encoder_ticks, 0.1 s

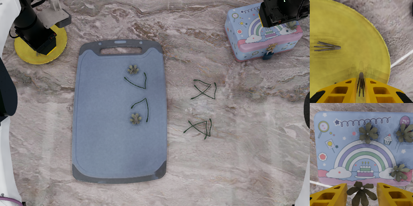R joints 1 132 131 -74 -4 -15, 502 -283 144, 24 7 -97, 29 -96 1, 33. L joints 2 143 127 -73 5 45, 488 309 34, 1 -7 -100, -68 -73 4, 9. Camera -1 -10 871, 36 2 -93, 1 -100 -2
2060,3555,3538,1200,2003,1875,33,2070,3672,3493,1221,2100,2556,9

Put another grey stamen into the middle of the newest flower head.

2054,3550,3553,1179,2001,1869,28,2074,3633,3523,1178,2101,2556,5
